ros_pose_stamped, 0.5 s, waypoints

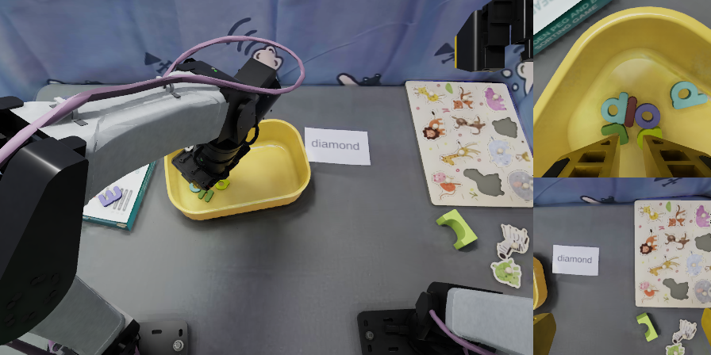R 273 -272 310, 47 0 -88, -1 -100 0, 94. L 266 105 64, 20 25 -95, 71 -70 -4, 15. Camera -25 33 625, 44 -5 -90, -5 -100 3
right_pose: {position: {x: 0.2733, y: -0.2722, z: 0.3100}, orientation: {x: -0.970, y: 0.006, z: -0.241, w: 0.001}}
right_gripper: {position: 0.0944}
left_pose: {position: {x: 0.2656, y: 0.1049, z: 0.0642}, orientation: {x: -0.911, y: -0.379, z: -0.141, w: 0.080}}
left_gripper: {position: 0.0149}

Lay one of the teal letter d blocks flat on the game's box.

right_pose: {position: {x: 0.2732, y: -0.2722, z: 0.3100}, orientation: {x: -0.971, y: 0.006, z: -0.241, w: 0.001}}
left_pose: {position: {x: 0.2730, y: 0.1001, z: 0.0746}, orientation: {x: -0.909, y: -0.380, z: -0.159, w: 0.068}}
left_gripper: {position: 0.0140}
